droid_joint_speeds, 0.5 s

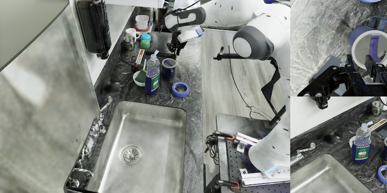R joints -25 36 -29 -87 19 119 -9, 478 -513 303, 0 0 -100, 76 65 0, 28. Camera 474 472 992, 13 -65 -74, -98 -19 0

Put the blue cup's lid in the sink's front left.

[-0.04, 0.10, 0.05, -0.05, 0.04, 0.15, -0.03, 0.69]
